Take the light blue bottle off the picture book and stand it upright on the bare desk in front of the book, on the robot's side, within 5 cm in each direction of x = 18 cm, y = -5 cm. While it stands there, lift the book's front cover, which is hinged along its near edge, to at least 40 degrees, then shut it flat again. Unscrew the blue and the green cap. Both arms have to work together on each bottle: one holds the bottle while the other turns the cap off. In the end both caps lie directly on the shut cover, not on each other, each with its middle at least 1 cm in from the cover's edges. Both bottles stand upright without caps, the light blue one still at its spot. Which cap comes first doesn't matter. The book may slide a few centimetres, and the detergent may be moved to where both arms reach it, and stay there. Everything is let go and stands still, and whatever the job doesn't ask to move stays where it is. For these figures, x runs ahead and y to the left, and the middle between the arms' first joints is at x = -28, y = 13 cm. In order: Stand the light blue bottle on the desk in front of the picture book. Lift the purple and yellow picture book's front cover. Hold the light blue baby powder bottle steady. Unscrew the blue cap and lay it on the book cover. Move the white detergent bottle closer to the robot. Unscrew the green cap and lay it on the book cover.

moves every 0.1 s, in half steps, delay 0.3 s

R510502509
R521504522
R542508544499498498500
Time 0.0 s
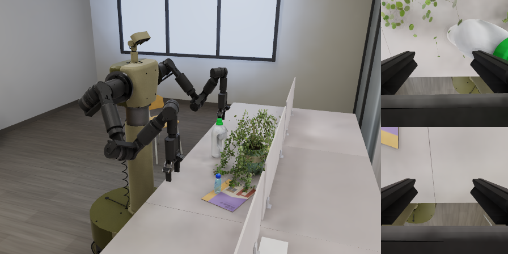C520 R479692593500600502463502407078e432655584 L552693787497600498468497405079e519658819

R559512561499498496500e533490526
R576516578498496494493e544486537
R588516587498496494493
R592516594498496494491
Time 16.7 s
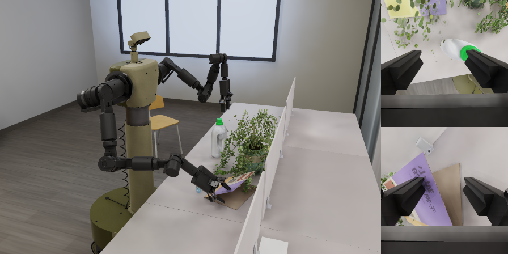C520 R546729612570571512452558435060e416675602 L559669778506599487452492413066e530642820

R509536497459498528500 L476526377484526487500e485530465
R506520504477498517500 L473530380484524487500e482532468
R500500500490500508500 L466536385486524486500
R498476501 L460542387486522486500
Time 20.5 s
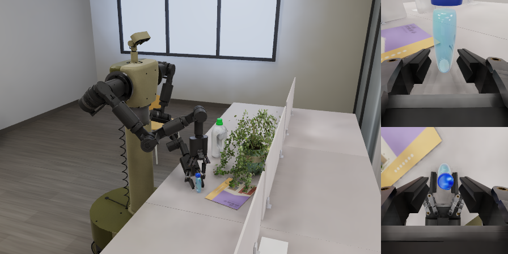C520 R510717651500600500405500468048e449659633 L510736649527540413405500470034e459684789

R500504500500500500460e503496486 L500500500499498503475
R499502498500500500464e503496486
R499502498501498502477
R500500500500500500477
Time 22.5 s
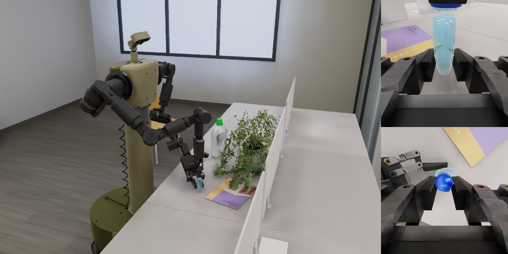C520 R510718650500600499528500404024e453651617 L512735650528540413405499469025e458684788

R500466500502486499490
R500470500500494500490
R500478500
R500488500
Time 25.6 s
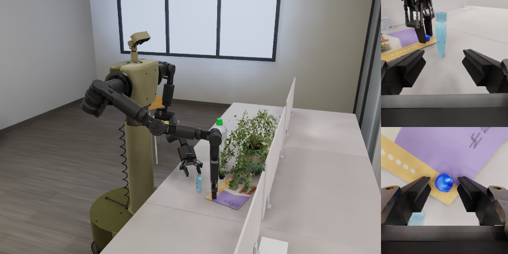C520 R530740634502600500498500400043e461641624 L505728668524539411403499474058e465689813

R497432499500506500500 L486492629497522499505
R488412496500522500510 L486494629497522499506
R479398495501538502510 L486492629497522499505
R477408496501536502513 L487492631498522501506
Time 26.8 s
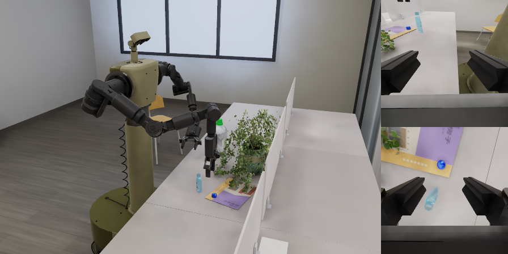C520 R524708634500600500464500407058e460640616 L496722746478533408403499522072e494649877

L569482605503540497500e547510453
L578478595506536493500
L586474588508530493500
L598470575513518489500
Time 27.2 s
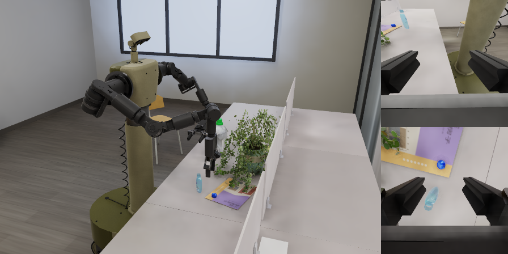C520 R524708634500600500464500407058e460640616 L504720773456535418412498547073e504639875

L604466562517510487500
L612464548518500485500e542466459
L615462534519494482500e536462465
L609468500519492482500
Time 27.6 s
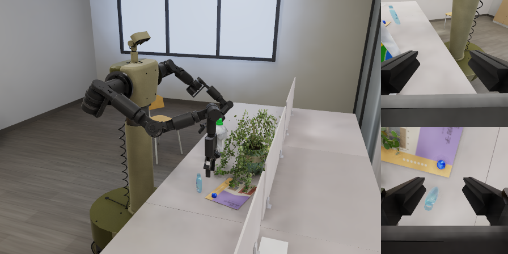C520 R524708634500600500464500407058e460640616 L525715794442545432424499565073e518637862

L601470469517490483500
L585478447514492486500
L571484438513494489500
L546490451510496492500
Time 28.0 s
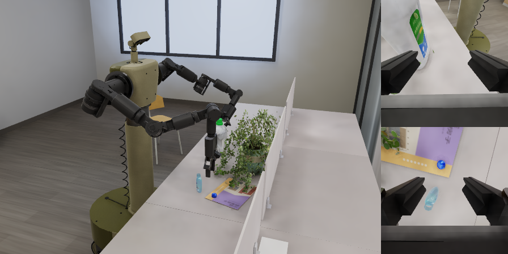C520 R524708634500600500464500407058e460640616 L548708798451560438421498561073e527629854

L527492469504498494500e505500485
L512498487e500508494
L503500497
hold
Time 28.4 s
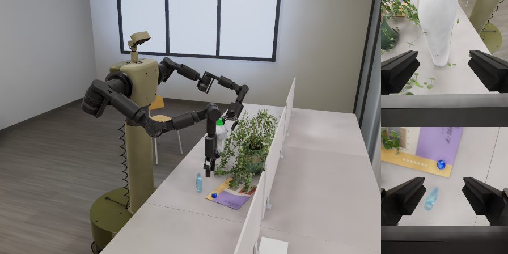C520 R524708634500600500464500407058e460640616 L560705787458568441418500558073e531624847

hold
hold
L498506490
L497514480
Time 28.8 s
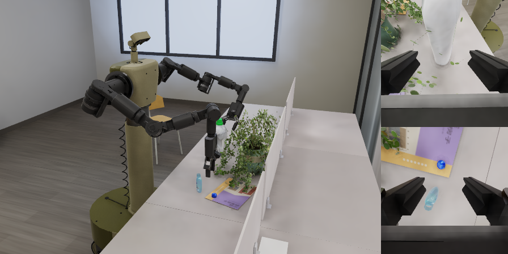C520 R524708634500600500464500407058e460640616 L562705787459570441418500557073e531625846

L487524464
L477532451503500501500
L469530450
L466522453
L471516462
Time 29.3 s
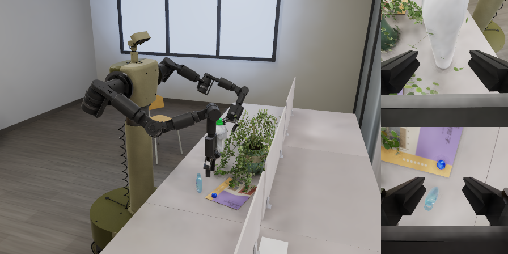C520 R524708634500600500464500407058e460640616 L560709781459570442418499557073e531628846

L481512477
L491506488499500498460
L496502495499500498460
L500502500500500500460
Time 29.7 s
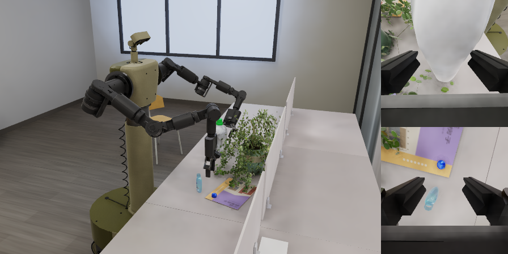C520 R524708634500600500464500407058e460640616 L554713771458570442418499558073e529632848

L501502502500500500460e500508494
L500500500500500500460
L500502500501500502460
hold
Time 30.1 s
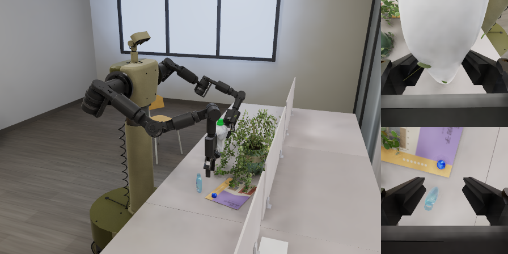C520 R524708634500600500464500407058e460640616 L553713771459570441418500558054e528633849

hold
L500490500
L500482500
L496470495
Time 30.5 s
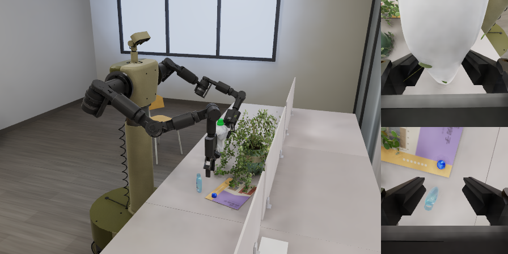C520 R524708634500600500464500407058e460640616 L554713771458569441418499558054e528633848

L490462489
L475472467499498498490
L462486448499494498490
L448494434498494501490
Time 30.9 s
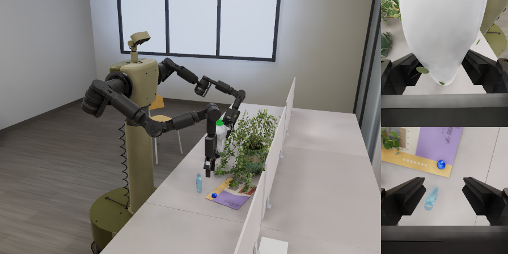C520 R524708634500600500464500407058e460640616 L552711770458570443418498558054e527633850

L439496422498492501490
L435498417497492499490
L434498420497494499490
L436498419500494500490
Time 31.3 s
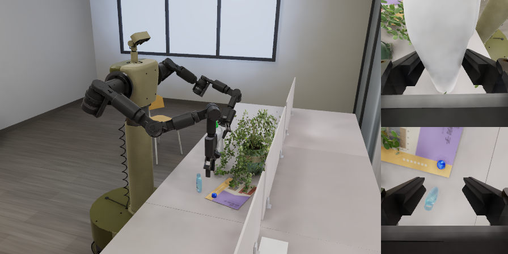C520 R524708634500600500464500407058e460640616 L543708759461571441415498553054e525633854

L438498419500492500490
R496490508500504500500 L439496416497492499490e495536476
R493480515500508500500 L437498417497494499490e495544468
R483456534500518500500 L437498417499494498490
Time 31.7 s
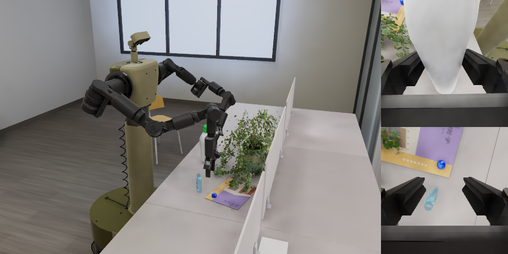C520 R524708634500600500464500407058e460640616 L530709742465571439412498548054e523637854

R476434551500528500500 L439498416499492498490
R471416566500532500500 L439496416499494496490e502536448
R466406575500536500500 L440496418497494497490e497544439
R500500500500500500500 L500500500500500500490
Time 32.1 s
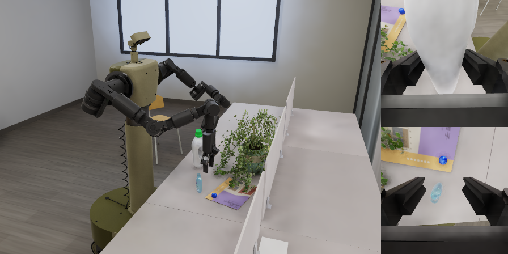C520 R522702639500600500454500411058e460640618 L516708725469571436409498542054e523642849

R500500500500500500500 L500500500500500500490
R487482511499516503500 L501488480492504496490
R498482518 L509494490
L507498502
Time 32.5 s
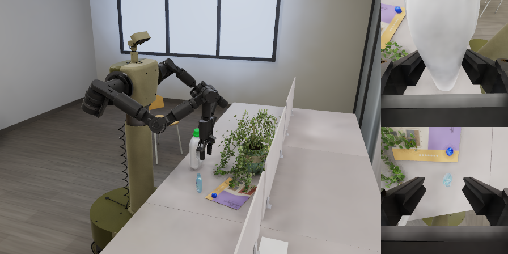C520 R518692647500600500442500418058e462637623 L513709727468571438409494540053e524642848

L503496497
L503498497
L504498499
L504498499
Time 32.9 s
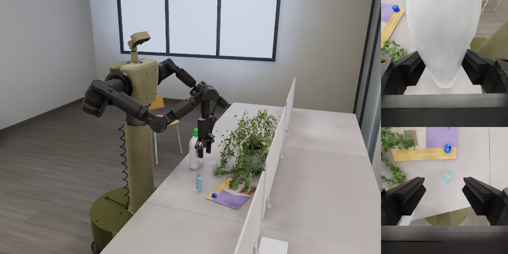C520 R517689649500600500439500421058e463637624 L513710727467571438409495542053e524642849

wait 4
L500492500498498501490
L501484502494496500490
L500470500488494502490e471524526
L499462498484492504490e464530530
L490474485486494503490
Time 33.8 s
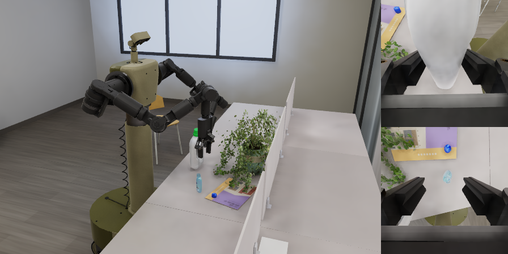C520 R517689649500600500439500421058e463637624 L513709727468571437409495542053e523642849

L481488473492496501490
R496494508500502500500 L474496458494496500490
R494486517500506500500 L469500450494498500490e491536469
R489468538500514500500 L469506450e489542464
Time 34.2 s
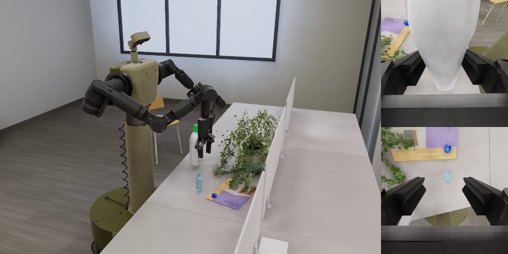C520 R517689649500600500439500421058e463637625 L512703724470564429407498537053e518647853

R483454558499520498500 L470508449496498501490
R477440575499526498500 L479518465
R473432587502530499500e515460552 L487530481
R470434597502530499500e512456555 L495534491e475534490
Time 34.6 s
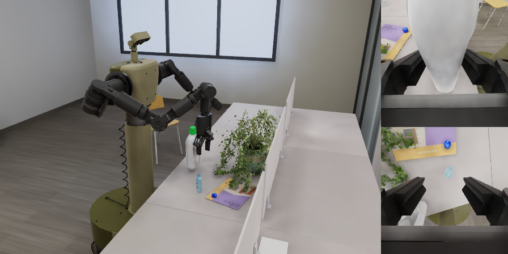C520 R516687652499600499434499425058e463636627 L507703716471561427407499536053e517653848

R468440599500530500500 L499530496e472534493
R465460607500530500508 L499526498
R464476611500530500508 L499522498
R468492599500524500511e509444507 L498520501
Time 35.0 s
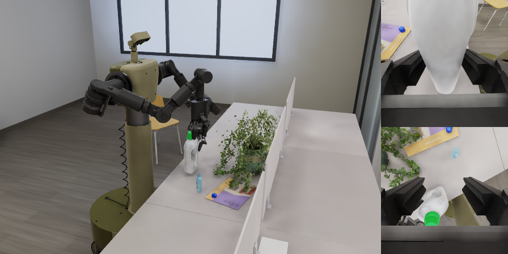C520 R510672672500600500417500444058e466628639 L504709711471560426406499535053e514659844

R473500583499516498508 L499520503
R483502551499510498507 L499514503
R490500531500506500500 L499506503e487512499
R497500514e504466492 L499504503e489512500
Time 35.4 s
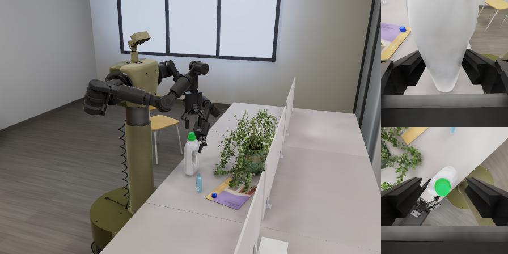C520 R503667693499600500408500461065e466620649 L505711710472559424406500535053e511661843

L498504501
hold
hold
hold
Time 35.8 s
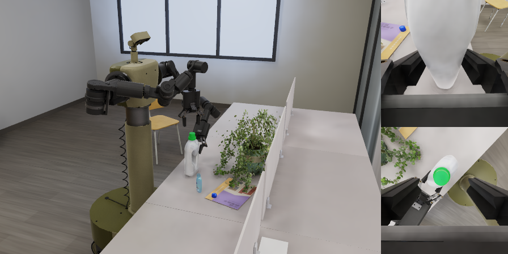C520 R501668701500600500406500467070e468611647 L505712710472559424406500535053e510663843

hold
R501508502
R501518504
R505536507498500501489
R507552508498500501489
R504550505500500500490
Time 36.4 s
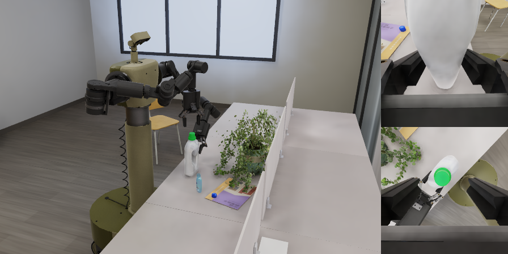C520 R501669701500600500406500467070e468611647 L505712709472559424406500535053e510663843

R501544502
R500532500
R500522500
R500512500500500500460
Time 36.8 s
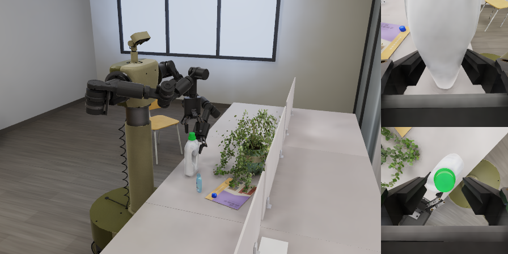C520 R502678702500600500406499467056e468613646 L505712709472559424406500535053e510663843

R500506500500500500460
R500502500500500500460
R500500500500500500470
R500500500500500500470
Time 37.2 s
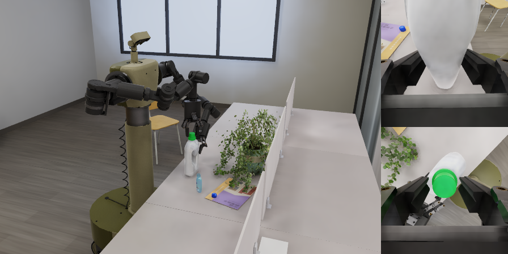C520 R502682702499600500405499467039e467616645 L505712709472559424406500535053e510663843

R500500500500500500470
R500500500500480500490
R500500500500460500490
R500500500500430500490
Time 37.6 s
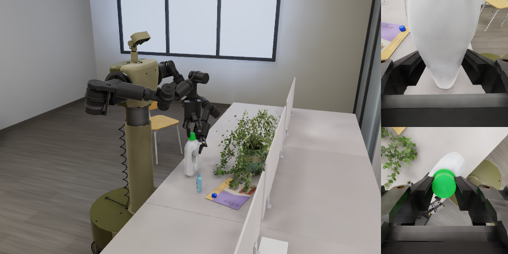C520 R502682702499600500405499467031e467616645 L505712710472559424406500535053e510663843

R502500499500408500490
R500500500500400500490
R500500500500398500490
R500500500500402500490
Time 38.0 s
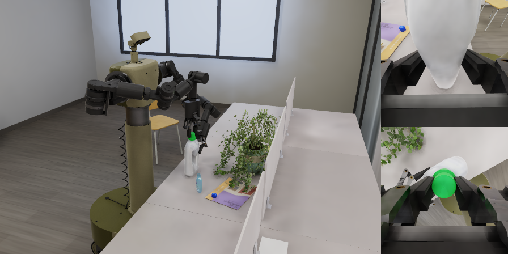C520 R502682702500600499421500439031e467615645 L505712710472559424406500535053e510663843

R500498500500406500490
R500496500500412500490
R500492500500418500490
R500488500500436500490
